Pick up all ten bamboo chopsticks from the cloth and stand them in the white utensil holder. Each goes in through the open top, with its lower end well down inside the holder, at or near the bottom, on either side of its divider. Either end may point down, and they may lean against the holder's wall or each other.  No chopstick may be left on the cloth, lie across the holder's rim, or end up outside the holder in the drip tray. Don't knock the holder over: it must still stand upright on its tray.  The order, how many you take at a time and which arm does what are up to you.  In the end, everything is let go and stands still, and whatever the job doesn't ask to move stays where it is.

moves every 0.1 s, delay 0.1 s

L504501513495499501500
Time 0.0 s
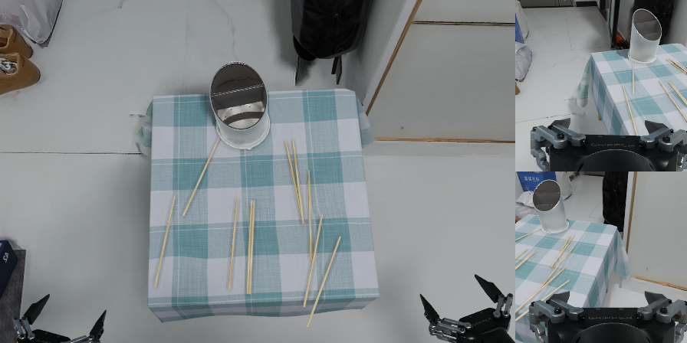C570 R582739290472559576594502533104e583699143 L423739282522559578597496476104e433699137

L509501525490499502500
L518498535492501503500e365440539
L522514527487502504500e364428563
L524519527485501504500e389442586
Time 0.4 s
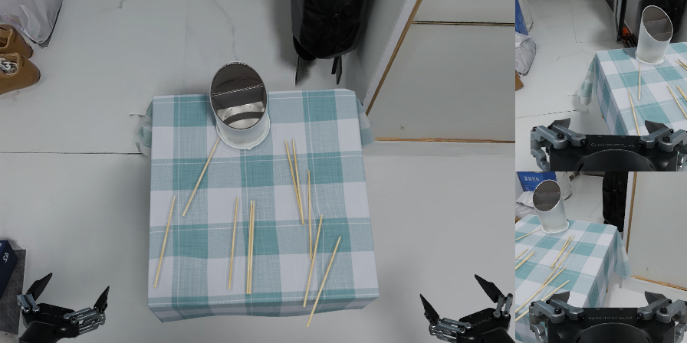C570 R582739290472559576594502533104e583699143 L425738293518566573598495480104e407691147

L516514516490502503500e434462565
L514511517493502503495
L516516522492499502495
L519513530493500502500e470486582
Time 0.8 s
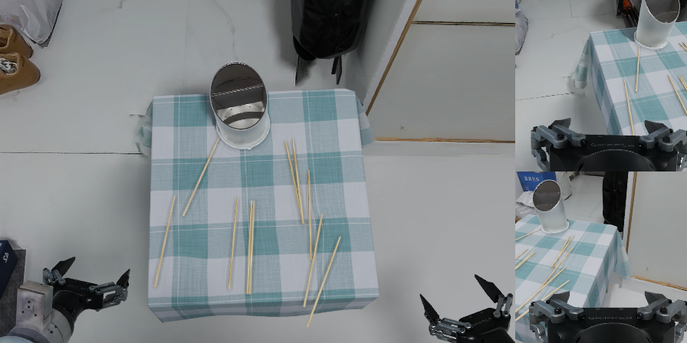C570 R582739290472559576594502533104e583699143 L431744301516577562598495481102e378678172

L512507520496501502500e478478557
L508508519495501503479
L516515522492499501479
L517510526495499501485e500509553
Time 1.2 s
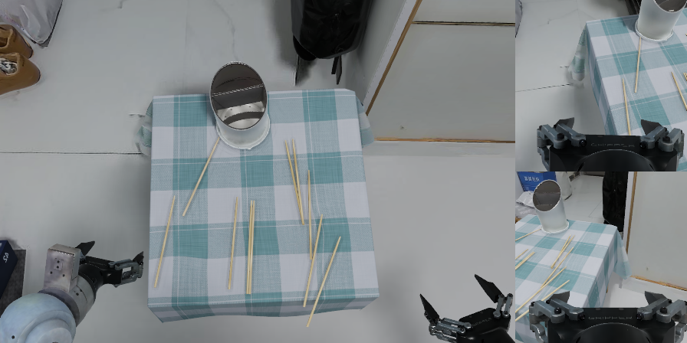C570 R582739290472559576594502533104e583699143 L437750309514583554598496482088e371676196

L516511526495500502475
L518515527493500502479
L513510520495500502485e505498543
L509509520496500502475
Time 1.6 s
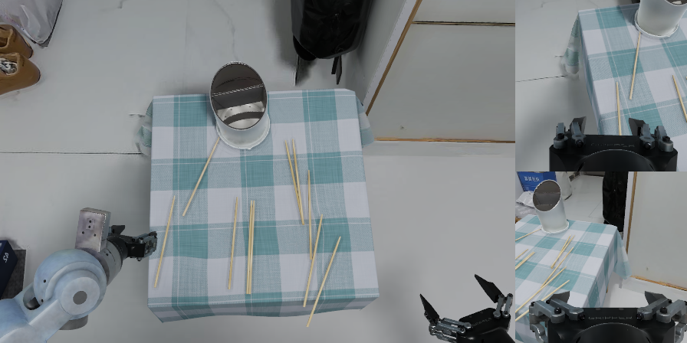C570 R582739290472559576594502533104e583699143 L443755318512588546598496483061e373680217

L513515520494499502478
L515517522493499502464
L513515520493500502475e514492545
L510514518493499502482e513490541
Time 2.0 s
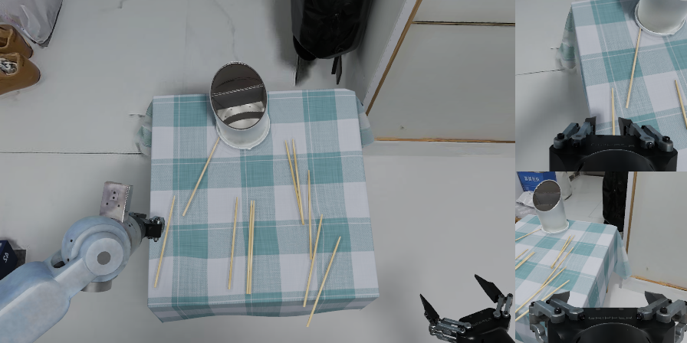C570 R582739290472559576594502533104e583699143 L449762325510592538599496485027e377680233

L508512517494499503493
L508512515494499502500
L507512512494499502500
L502508509497500502500e508487522
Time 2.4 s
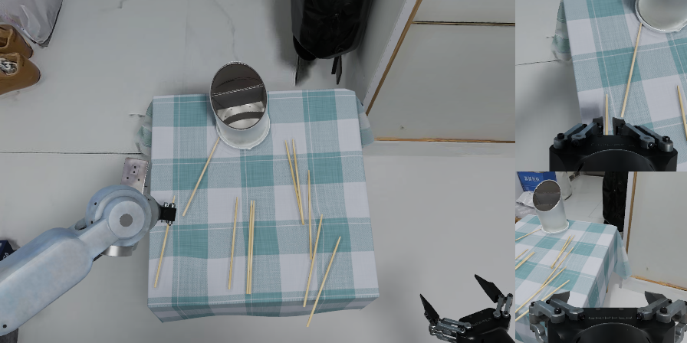C570 R582739290472559576594502533104e583699143 L453767331507595529599497486015e383678247

L502506507497500501500e507486518
L502506505496499501500
L504506505496500501500
L502505503497500501500
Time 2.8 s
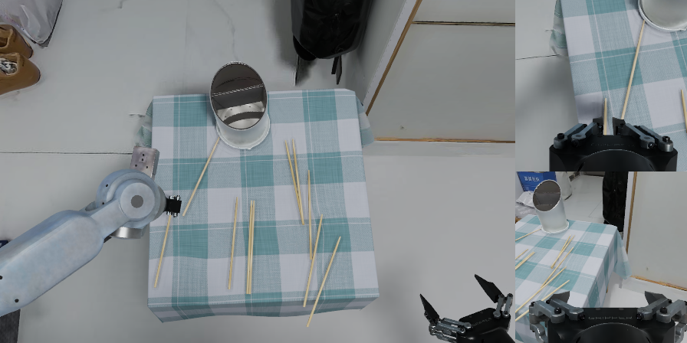C570 R582739290472559576594502533104e583699143 L454770334506597524599497487015e386674254

L501504503497499501500e507485515
L502505502496500501500e509482518
L500505504496500502500
L499505503496499502500
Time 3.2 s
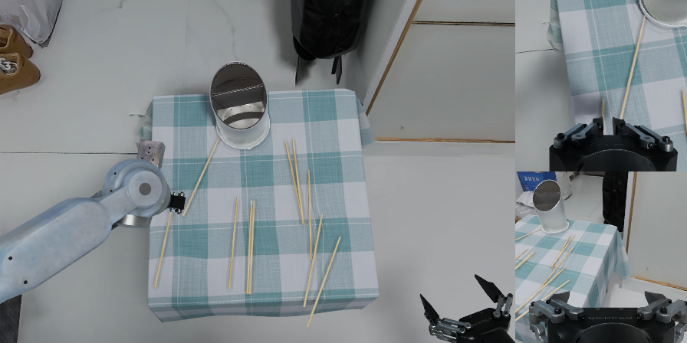C570 R582739290472559576594502533104e583699143 L455772334505598519599498488015e389670260

L500503502
Le502491506
Le501491504
hold
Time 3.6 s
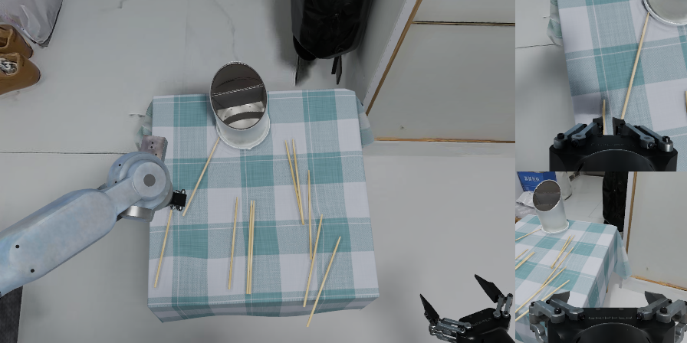C570 R582739290472559576594502533104e583699143 L455773335503599516599499489015e391668263

hold
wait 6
L499503500
L499505501
L497506502e503489506
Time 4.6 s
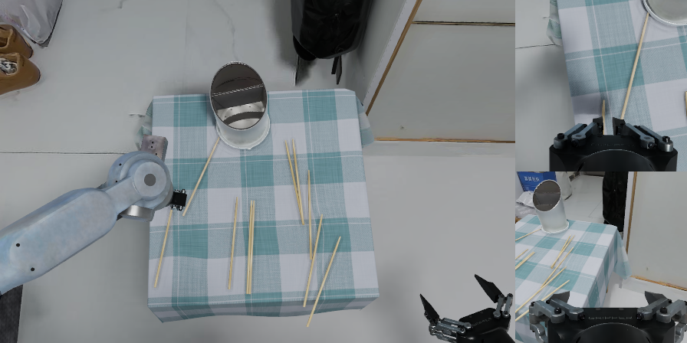C570 R582739290472559576594502533104e583699143 L455773335504599516599498488015e391667264

L497507501e503485508
L495505502
L497505501
L499506500e504490506
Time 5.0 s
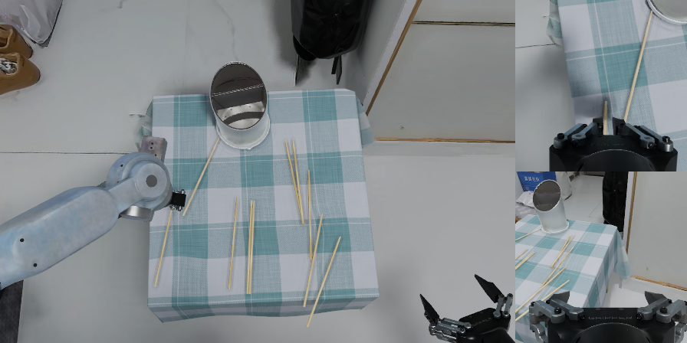C570 R582739290472559576594502533104e583699143 L454776336504599516599498489015e392664266

L499507500e505487508
L497504501
L498503501
L500504500
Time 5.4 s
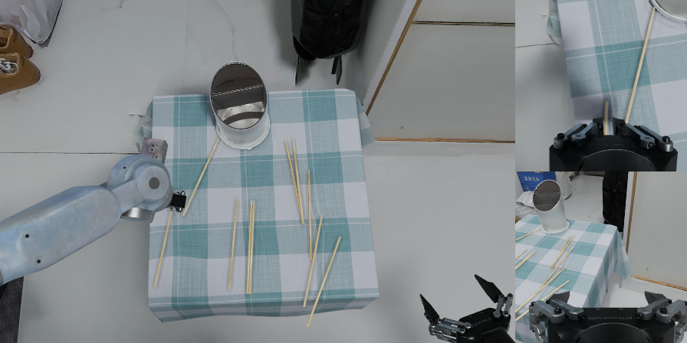C570 R582739290472559576594502533104e583699143 L454778336503599516599499488015e394661268

L500505499e505487507
L499505499e507484508
L496503501
L497504501
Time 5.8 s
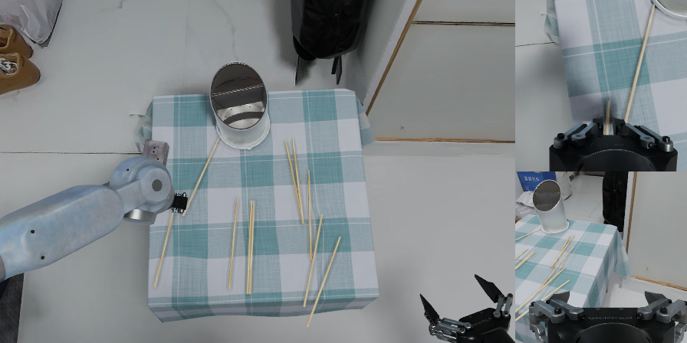C570 R582739290472559576594502533104e583699143 L455780336504599516599498488015e395658270

L499505500
L500505500e506490506
L499507498e508488508
L500500500500500500500
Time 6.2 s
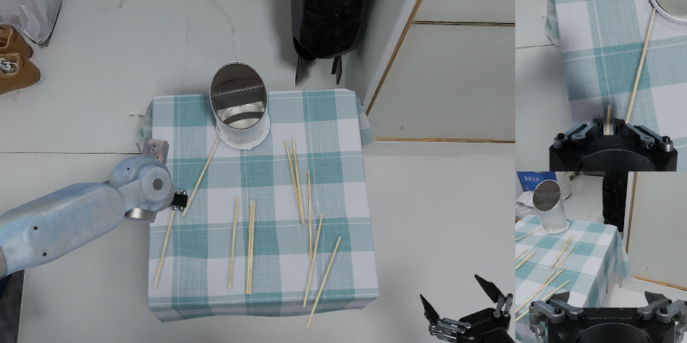C570 R582739290472559576594502533104e583699143 L455780337504598517599498489014e397656271

L500500500
hold
hold
L499501499
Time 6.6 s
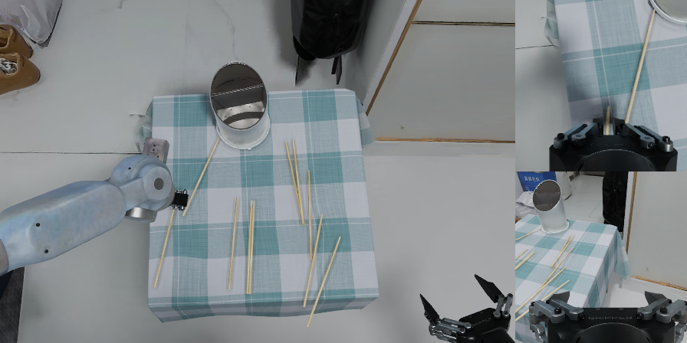C570 R582739290472559576594502533104e583699143 L455780337504598517599498489014e398654272

L499501499
L497502496500501501500
L495503493499501502500
L496503494499501501486
L496502496499500500486e504490504
L496502497499500501493e506488505
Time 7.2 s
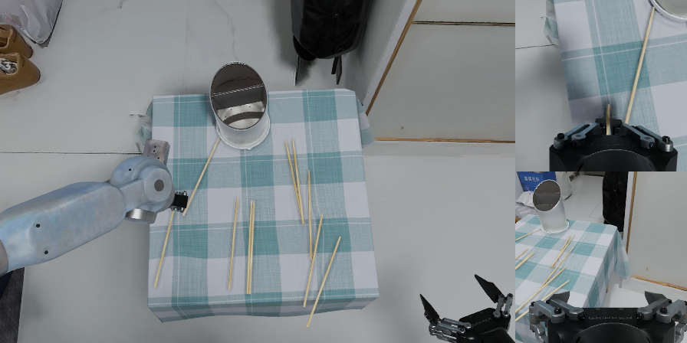C570 R582739290472559576594502533104e583699143 L455780336504598517599498488006e398653272

L496501498
L499487499505501499500
L499473501510502497500
L506458506515503496497
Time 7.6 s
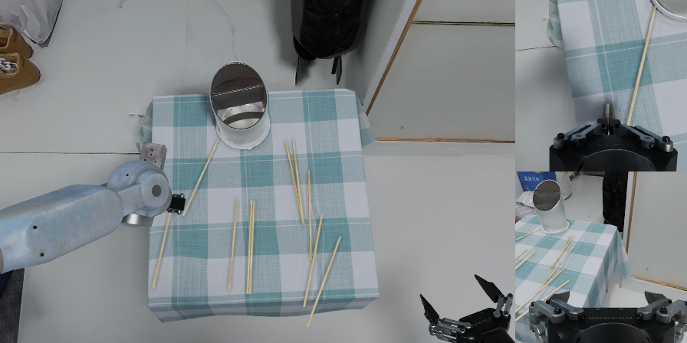C570 R582739290472559576594502533104e583699143 L453778336504598521599499487004e396650271

L512451510518504495497
L516449512518504495497
L518449516518504495497
L522450520518505494497
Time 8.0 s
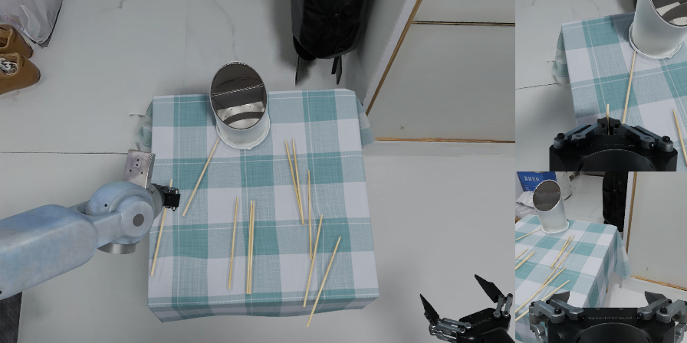C570 R582739290472559576594502533104e583699143 L456759341510589544598497483004e387645261

L522452522518504494497e488502485
L523454525518504495497e492507490
L525456526518504495497
L526457528518504494497
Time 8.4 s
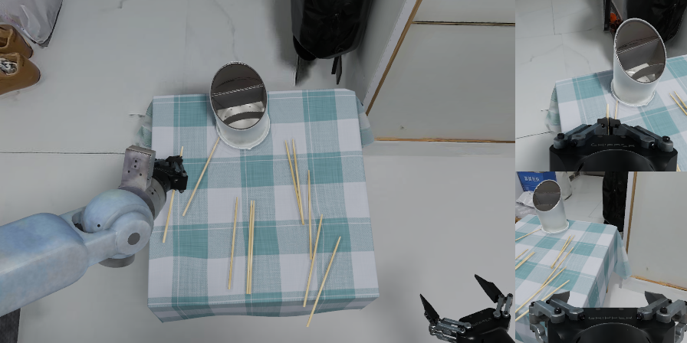C570 R582739290472559576594502533104e583699143 L464740352518573565597497476004e383645257

L527458529518504494497
L528460530518504495497
L530461531518504495497e508513511
L528462533518503495497e510517512
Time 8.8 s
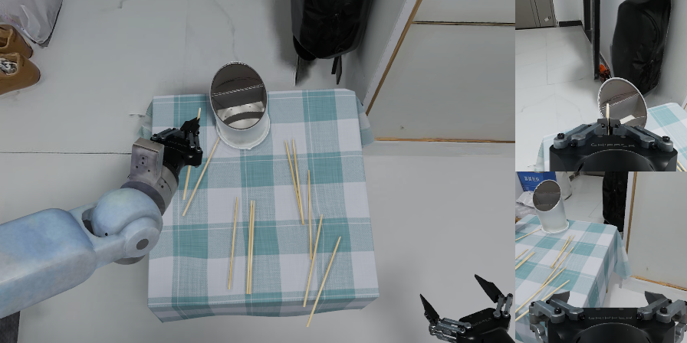C570 R582739290472559576594502533104e583699143 L474722364527552581595498470004e385646259

L528463534517503495497
L529464534517503495497
L529464535518503495497
L528467534518504496497
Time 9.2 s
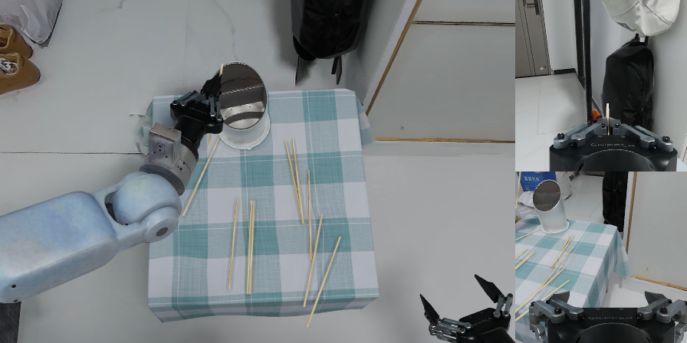C570 R582739290472559576594502533104e583699143 L485706378533527590594500466004e390652265

L528467535518504496497e522521519
L527468536518503495497e525524518
L527469536517503494497
L515483521510501497497
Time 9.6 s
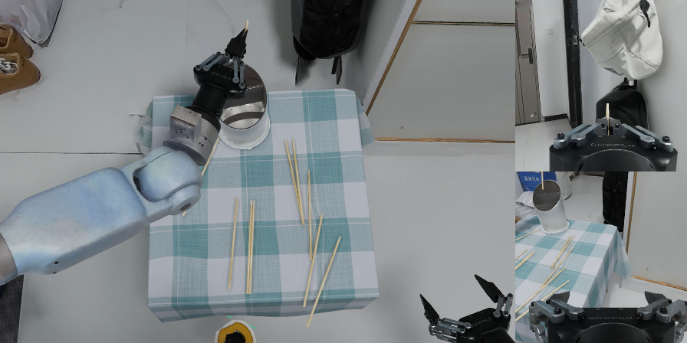C570 R582739290472559576594502533104e583699143 L497692392539500592592504461004e399658272

L503494508503500500497
hold
L502498500
L501498500
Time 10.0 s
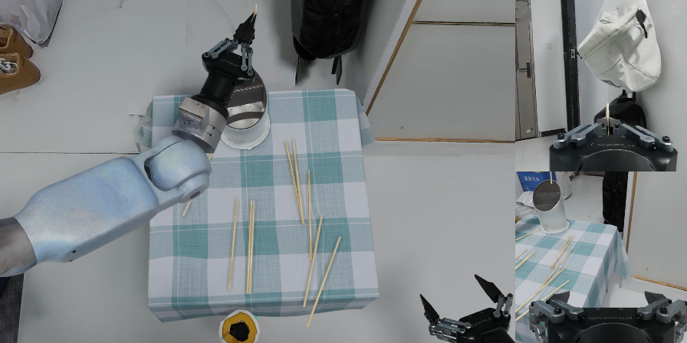C570 R582739290472559576594502533104e583699143 L499689395540495592592505460004e403661275

L501498500
L501498500
hold
hold
hold
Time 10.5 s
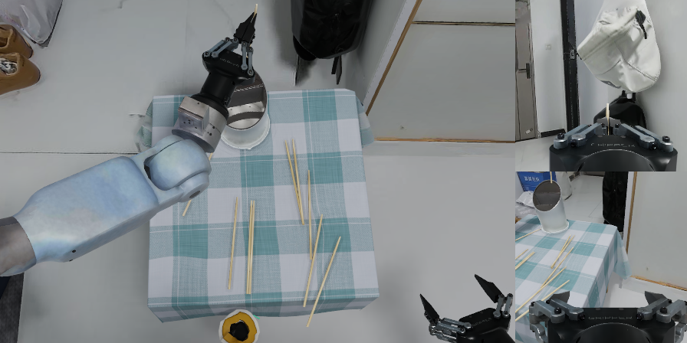C570 R582739290472559576594502533104e583699143 L499689395540495591592505460004e403661275

hold
L500515502
L500530503
L500533502
L499534499e505526497
L497534498e504530494
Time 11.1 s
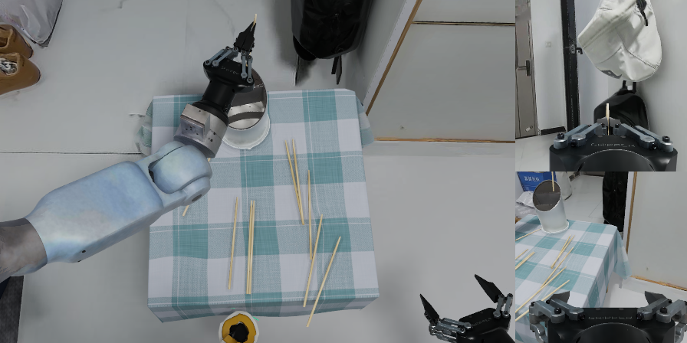C570 R582739290472559576594502533104e583699143 L499698396540494591592505460004e405665276

L495541497
L497530498
L498528498
L497533497e506530492
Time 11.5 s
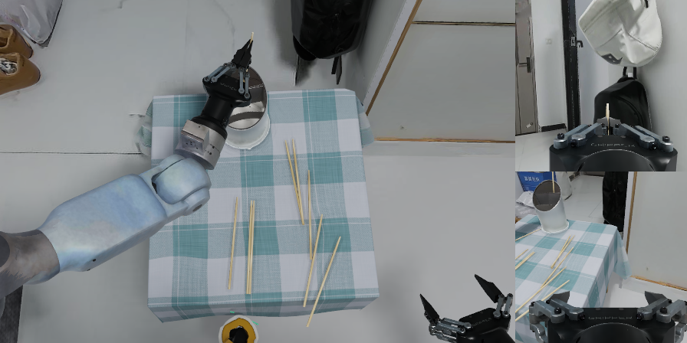C570 R582739290472559576594502533104e583699143 L497710396540494592592505460004e407675274

L496542496e506536488
L494532498
L496525499
L498524499
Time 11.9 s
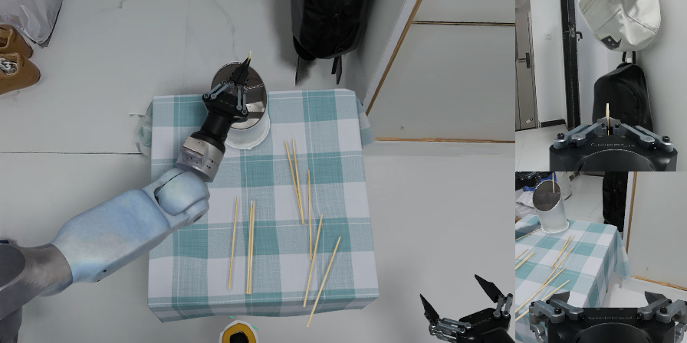C570 R582739290472559576594502533104e583699143 L496723395540495591592505460004e409684271

L499521498500499500517e506522491
L499512498500499500517e502519490
L494502492496499500514
L492498484492499502500
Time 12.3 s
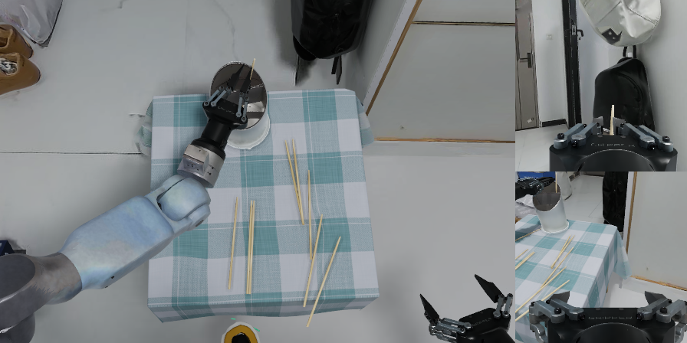C570 R582739290472559576594502533104e583699143 L495730394540496592592505461017e409689269

L489495474489499503500
L490495468488500504500
L492496472490501503500e473489482
L492503473490501503500e477493482
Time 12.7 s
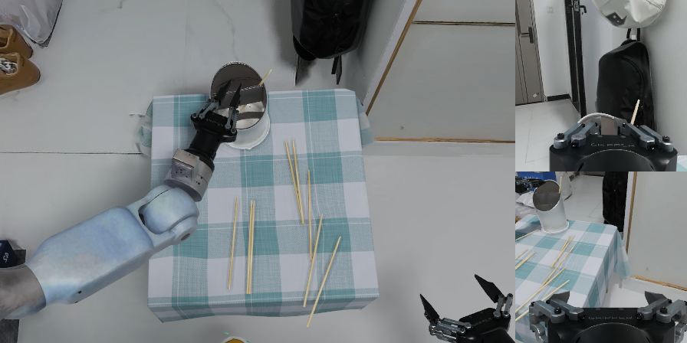C570 R582739290472559576594502533104e583699143 L489730385537513592592504462019e398683263

L487509472488500503500
L487510474489500503500
L488512479489500504500
L487520479487500505500
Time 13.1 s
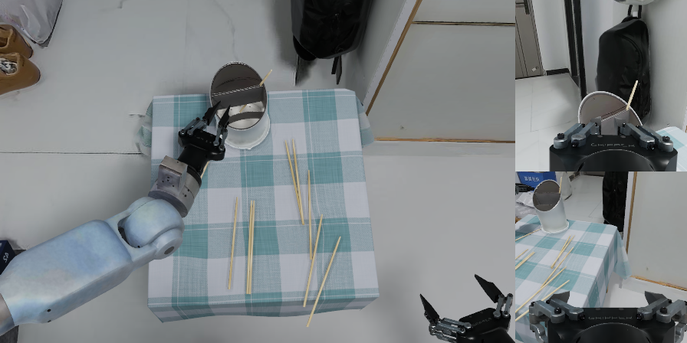C570 R582739290472559576594502533104e583699143 L484735375536530588592502461019e390679257

L489517483490500504500e491498490
L490520486489499504500e495501493
L489527487485499504500
L493517492491500503500
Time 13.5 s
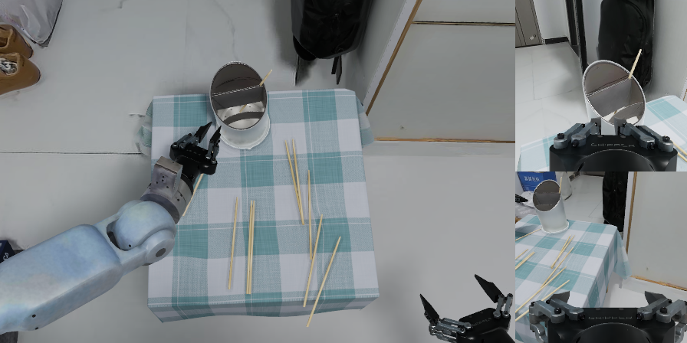C570 R582739290472559576594502533104e583699143 L479745367533548581592501462019e387677254

L493514497491499504496
L492524496486499506500
L493523499484499506495
L494521502484499506500
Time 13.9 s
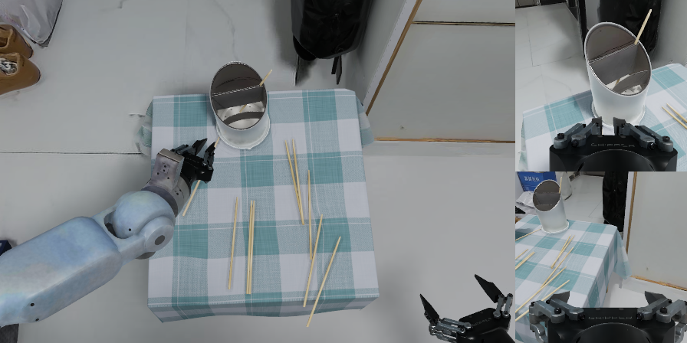C570 R582739290472559576594502533104e583699143 L476756364528565570593500463016e388676257

L496518505484499506500e517500519
L497518505483498506500e521497523
L498516507484498506500
L497513508486499507500
